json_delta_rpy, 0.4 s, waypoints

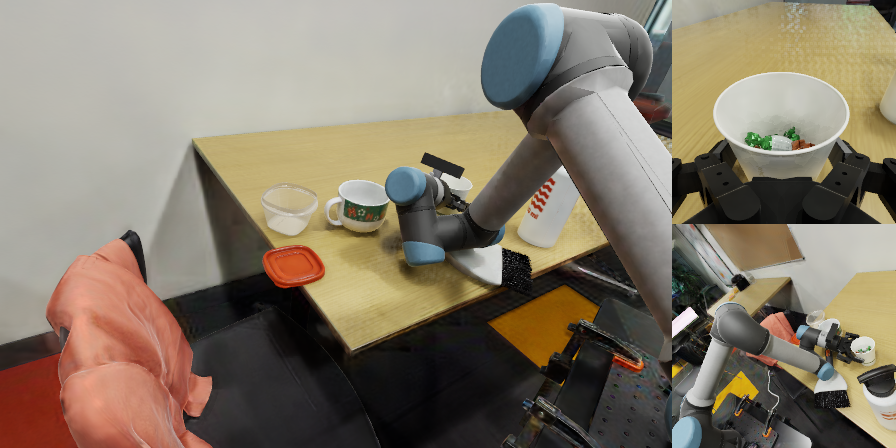R 577 -389 60, 0 -91 -42, -100 0 0, 79. Camera 254 526 530, 49 -68 -54, -75 -64 13

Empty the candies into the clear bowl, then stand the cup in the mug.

{"arm": {"position": {"x": 9.0, "y": 12.6, "z": 79.9}, "rotation": {"roll": 0.0, "pitch": -0.2, "yaw": 0.2}}}
